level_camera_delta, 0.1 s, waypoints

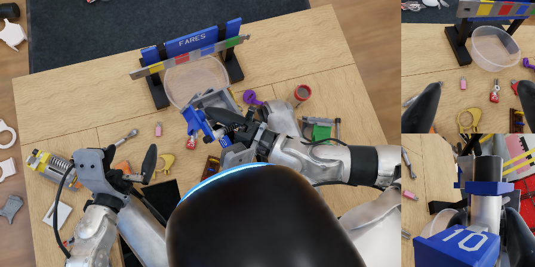R 20 571 162, -85 24 46, 8 -82 56, 30. L -137 599 103, 21 43 88, 96 -27 -10, 79. Camera 942, 0 97 22, 100 0 0

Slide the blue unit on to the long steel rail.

R500499500500500500470 L551466527517491468501
